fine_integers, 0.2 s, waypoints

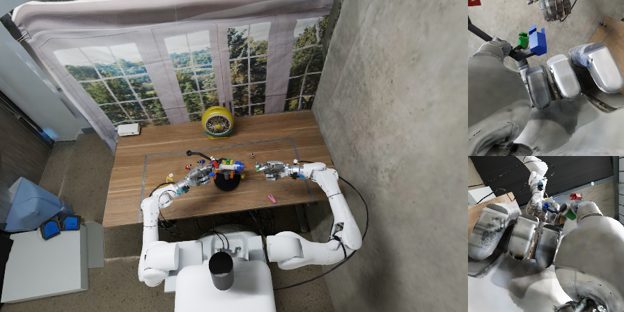R 400 -183 383, -36 86 36, -43 -50 76, 13, tips -33 -154 235, -33 -176 236, -11 -149 138, 8 -150 135, 27 -154 126. L 449 38 359, -7 -82 56, 47 -53 -71, 7, tips -48 159 228, -48 174 229, -27 152 133, -6 155 129, 17 164 122. Camera -182 -35 1406, 55 -3 -84, -7 -100 -1
40037,-18267,38310,-8152,14630,24326,1332,-3290,-15401,23504,-3285,-17562,23576,-1111,-14871,13801,840,-14976,13521,2750,-15443,12615,44935,3836,35940,3967,12449,-24141,654,-4781,15902,22829,-4763,17360,22900,-2651,15177,13316,-567,15513,12901,1671,16369,12190

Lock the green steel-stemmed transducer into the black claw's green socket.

40064,-16894,39395,-6006,14055,25526,0,-3289,-15400,23505,-3285,-17560,23576,-1111,-14871,13801,845,-14966,13531,2750,-15443,12614,44925,3829,35924,3971,12450,-24142,0,-4818,15832,22865,-4763,17361,22900,-2651,15177,13316,-570,15517,12896,1671,16369,12190
